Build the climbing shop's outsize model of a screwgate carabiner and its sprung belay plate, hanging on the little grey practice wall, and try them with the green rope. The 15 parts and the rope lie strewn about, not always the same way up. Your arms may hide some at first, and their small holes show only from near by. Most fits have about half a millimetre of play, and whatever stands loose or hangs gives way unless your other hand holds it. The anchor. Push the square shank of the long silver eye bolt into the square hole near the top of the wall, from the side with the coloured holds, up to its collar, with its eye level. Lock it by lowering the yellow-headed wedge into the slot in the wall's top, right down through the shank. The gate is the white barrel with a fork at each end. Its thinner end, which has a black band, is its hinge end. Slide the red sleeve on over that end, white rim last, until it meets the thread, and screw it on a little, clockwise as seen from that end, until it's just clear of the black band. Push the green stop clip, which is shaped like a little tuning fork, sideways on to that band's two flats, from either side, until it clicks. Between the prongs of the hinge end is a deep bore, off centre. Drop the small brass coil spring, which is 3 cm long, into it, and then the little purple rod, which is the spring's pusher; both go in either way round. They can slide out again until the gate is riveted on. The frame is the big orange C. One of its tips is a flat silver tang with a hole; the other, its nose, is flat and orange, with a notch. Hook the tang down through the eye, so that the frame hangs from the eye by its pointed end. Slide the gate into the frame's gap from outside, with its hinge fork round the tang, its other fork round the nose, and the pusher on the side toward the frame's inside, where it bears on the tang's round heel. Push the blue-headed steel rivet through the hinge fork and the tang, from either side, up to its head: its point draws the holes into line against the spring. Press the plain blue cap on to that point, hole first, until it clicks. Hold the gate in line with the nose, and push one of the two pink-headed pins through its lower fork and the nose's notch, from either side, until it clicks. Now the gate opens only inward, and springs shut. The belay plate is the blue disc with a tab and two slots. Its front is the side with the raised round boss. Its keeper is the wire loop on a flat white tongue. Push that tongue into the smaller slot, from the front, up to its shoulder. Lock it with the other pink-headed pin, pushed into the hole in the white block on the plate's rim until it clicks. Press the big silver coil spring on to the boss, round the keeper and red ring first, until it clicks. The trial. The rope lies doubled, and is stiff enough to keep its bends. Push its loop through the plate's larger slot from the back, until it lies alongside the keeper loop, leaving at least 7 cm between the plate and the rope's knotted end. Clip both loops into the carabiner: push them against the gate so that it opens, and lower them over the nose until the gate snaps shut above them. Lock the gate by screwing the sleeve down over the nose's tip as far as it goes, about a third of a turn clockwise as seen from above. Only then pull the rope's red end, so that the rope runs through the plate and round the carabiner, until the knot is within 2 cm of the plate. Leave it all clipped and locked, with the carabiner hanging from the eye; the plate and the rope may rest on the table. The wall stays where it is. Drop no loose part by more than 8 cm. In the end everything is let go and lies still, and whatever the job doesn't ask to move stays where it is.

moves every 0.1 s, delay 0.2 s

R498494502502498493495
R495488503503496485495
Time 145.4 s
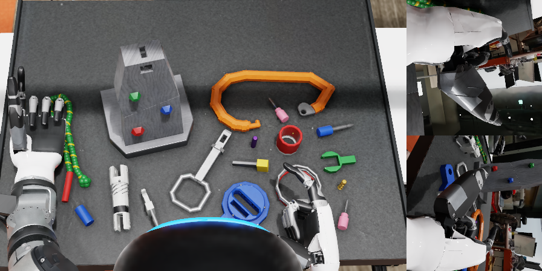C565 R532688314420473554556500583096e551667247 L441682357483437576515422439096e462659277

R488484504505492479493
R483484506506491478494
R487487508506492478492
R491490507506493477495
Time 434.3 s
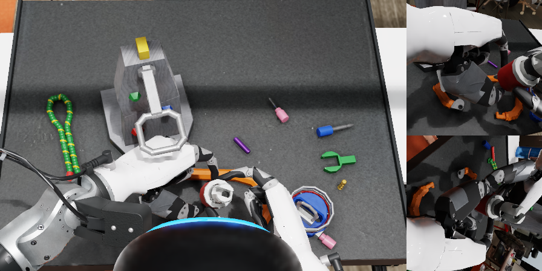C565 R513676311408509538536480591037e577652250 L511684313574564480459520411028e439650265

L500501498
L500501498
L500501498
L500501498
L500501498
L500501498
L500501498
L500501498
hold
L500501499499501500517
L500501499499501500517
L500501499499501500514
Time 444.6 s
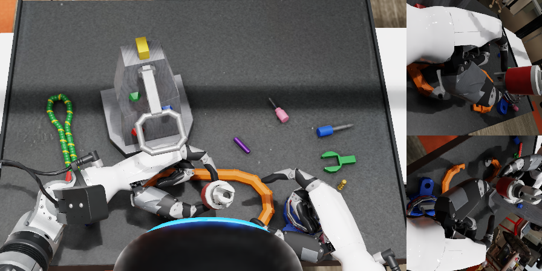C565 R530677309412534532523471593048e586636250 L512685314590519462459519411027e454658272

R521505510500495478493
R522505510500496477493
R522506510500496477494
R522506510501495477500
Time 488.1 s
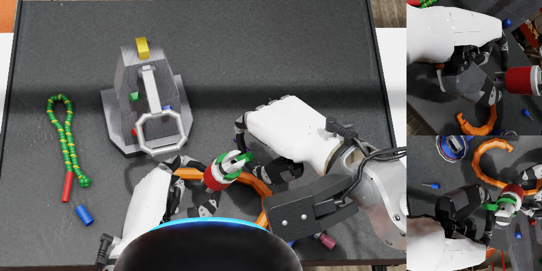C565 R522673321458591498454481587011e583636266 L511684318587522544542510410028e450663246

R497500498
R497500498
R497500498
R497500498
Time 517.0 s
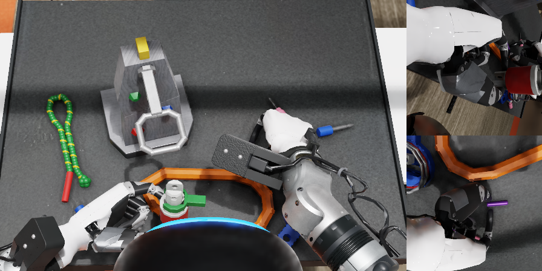C565 R528710342456589512527500596018e560657274 L498687305599495491490478403028e440655250

hold
R500500500
hold
hold
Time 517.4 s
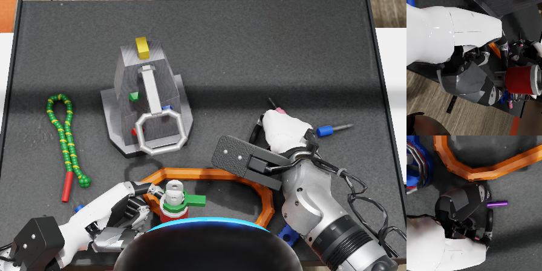C565 R528710342456589512527500596018e559657274 L498687305599495491490478403028e440655250

hold
R500500500500500500495
R500500500500500500495
R500500500500500500493
R499501500500500500494
R499502500500500500495
R499502500
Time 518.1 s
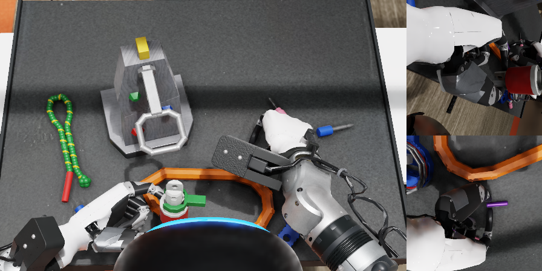C565 R528710342456589512527500596013e559657274 L498687305599495491490478403028e440655250

R498501501500500500496
R498501500
hold
hold
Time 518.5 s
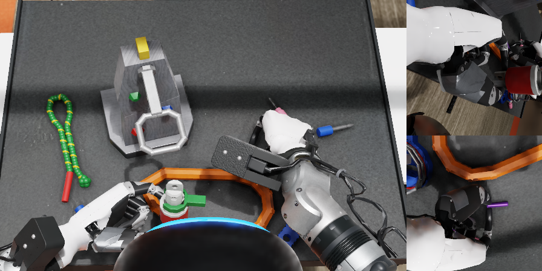C565 R528711342456589513527500596006e559657274 L498687305599495491490478403028e440655250

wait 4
R500491500
R500481500
R499472500
R499467503
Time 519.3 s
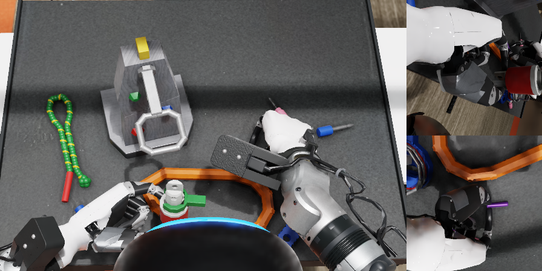C565 R528710341456589511527502596006e560657274 L498687305599495491490478403028e440655250

R500476504
R501486504
R501493504
R502494504
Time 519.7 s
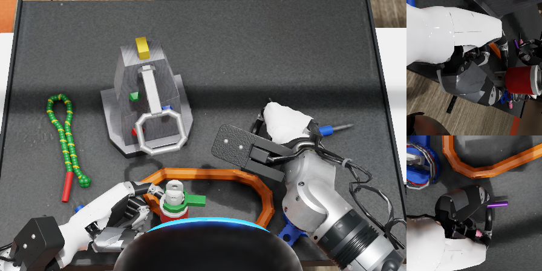C565 R528703341455589510527502596006e562655275 L498687305599495491490478403028e440655250

R502494505
R502494505503500499500
R502495505
R502495505
R502495504
R502495504
R502495504
R502495504
R502495504
R502496503
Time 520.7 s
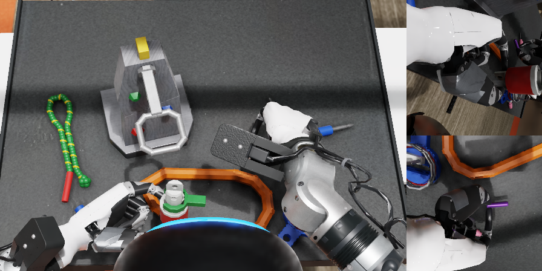C565 R527702341455589511527502596006e562655275 L498687305599495491490478403028e440655250

R502497503
R501498502
R501499502
R501499502
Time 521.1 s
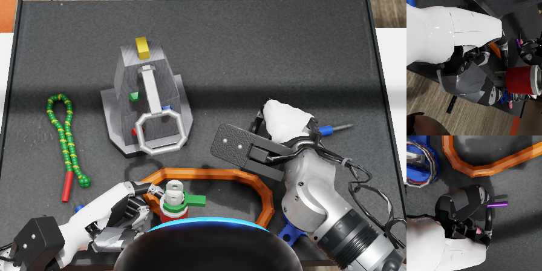C565 R528701342456589512527500596006e563654275 L498687305599495491490478403028e440656251

R501499502
R501499501
R501499501
R501499501
R501499501
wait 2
R499484499503495497500 L507496503500499498490
R497470497505491494500 L514492506500499496490
R495464495506489493500 L517490507499500495490
R491466492507488493500 L523492513499500496490
R492467492508487492500 L528494520499500497490
R494473494507489493500 L526496519
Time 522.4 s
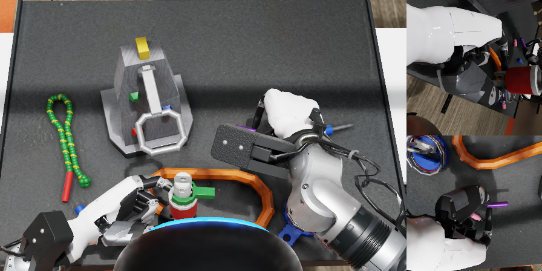C565 R527691341461591514516491598006e566651276 L503684308599491492491479403028e442657253

R493472493507488492500 L514502509
R492470492508486491500 L504505501
R493466492510484489500 L501503499
R492467491511483489500
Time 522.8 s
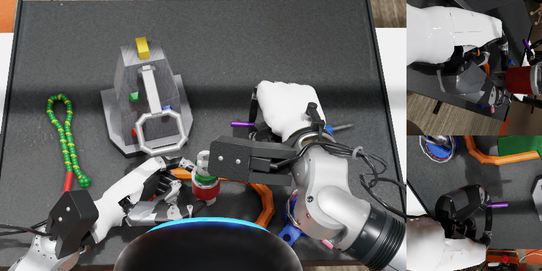C565 R526680339468593518500481598006e571646277 L509683313599490493491479403028e444659257

R492469491511483489500
R492470491511483489500
R492471491510483489500
R492473492510483489500
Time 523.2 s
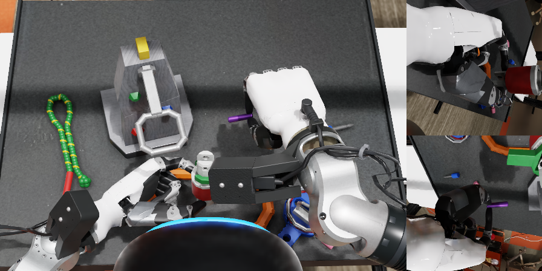C565 R523669336476594525477469592006e575638278 L509683313599490493491479403028e444659257

R492475492510483489500
R493476492511483489500
R494477493511483489500
R494477494512483489500
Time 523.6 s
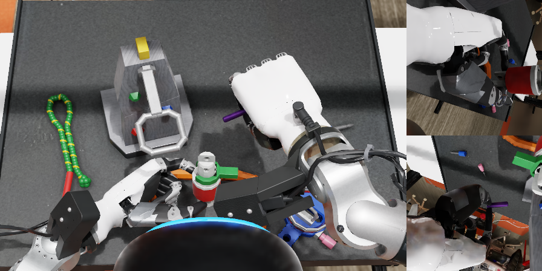C565 R521661333482593531456464582006e579632277 L509683313599490492490478403028e445659257

R493478494512483489500
R493481493511484489500
R493483494511484490500
R494484494511484490500
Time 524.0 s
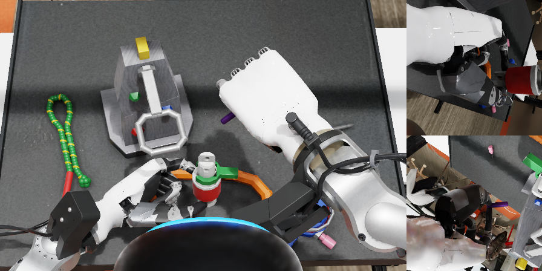C565 R519653330487590542433461563006e582626275 L509683313599490492490478403028e445659257

R495485495511484489500
R494486494511484489500e503493494
R494489495511484489500e503495495
R496490496511484489500
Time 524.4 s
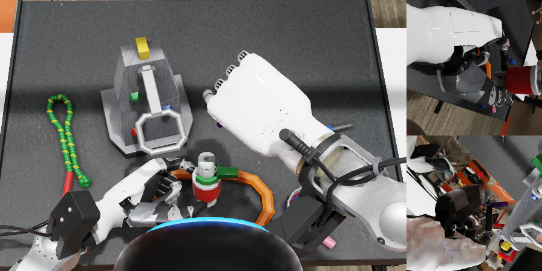C565 R516648326489585551417464542006e583621272 L509683313599490492490478403028e445659257

R498494497511485489500
R498495497510485489500
R498497497510485489500
R498497497510485489500
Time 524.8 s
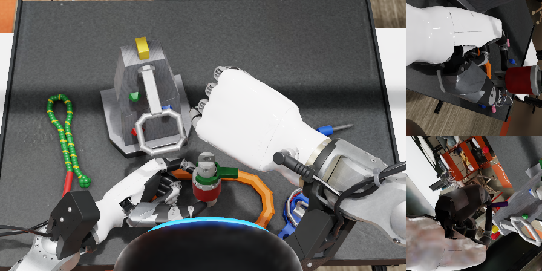C565 R514646324488580559407470521006e584619271 L509683313599490492490478403028e445659257

R498500497510486489500
R498502498510486490500
R498505498510486490500
R499508498510486489500
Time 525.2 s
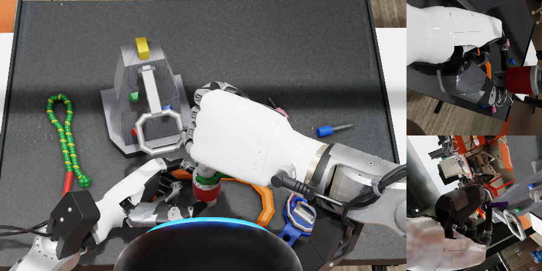C565 R511645320484572568402483494006e584617271 L509683313599490492490478403028e445659257

R501507500506492493500
R502507501504495495500
R502507502502497497500
R502510502502497497500
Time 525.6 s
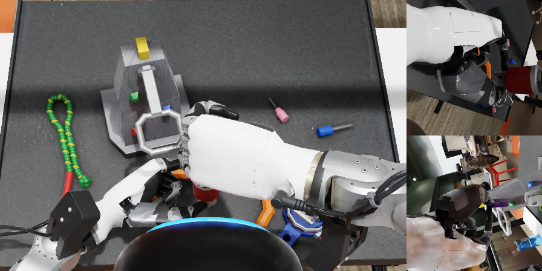C565 R510647319480566572402494479006e584617271 L509683313599490492490478403028e445659257

R501511501501497497500e500510502
R501511501501497497500
R501507502502497497500
R503503505
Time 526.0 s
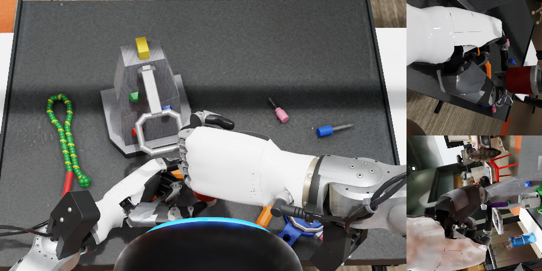C565 R509650317478564573404500471006e584618271 L509683313599490492490478403028e445659257

R503502504
R503502504
R503502504498502501500
R503502504498502502500
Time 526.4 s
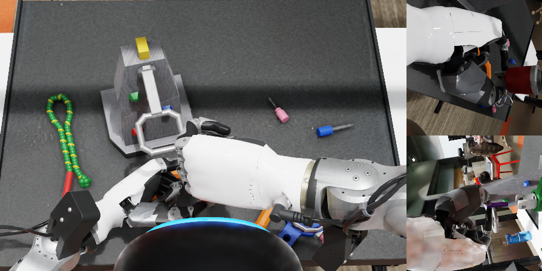C565 R509651318478562575405503469006e584619272 L509683313599490492490478403028e445659257

R503502504498502502500
R504501504498503501500
R504500505499503501500
R503500505498503501500
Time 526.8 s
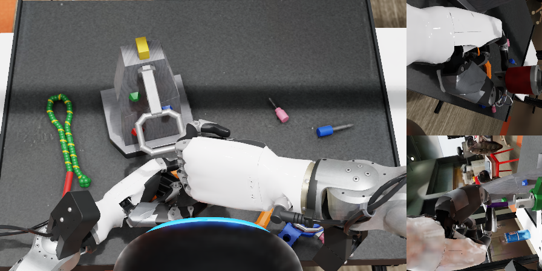C565 R509651317477563574405503468006e584620271 L509683313599490492490478403028e445659257

R503500505499503501500
R503500505498503502500
R503500505498503502500
R503500504498503502500
